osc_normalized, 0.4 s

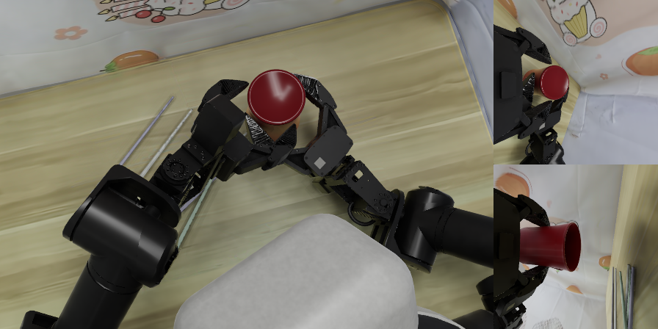R 425 -110 186, 87 44 21, -45 89 1, 88. L 398 -118 198, 40 -77 -50, -89 -46 0, 92. Camera 141 19 1123, 19 -7 -98, -34 -94 0

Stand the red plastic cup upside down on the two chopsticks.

[0.000, 0.000, 0.000, 0.000, 0.000, 0.000, -0.48, 0.038, -0.074, -0.043, 0.000, 0.000, 0.000, -1.00]
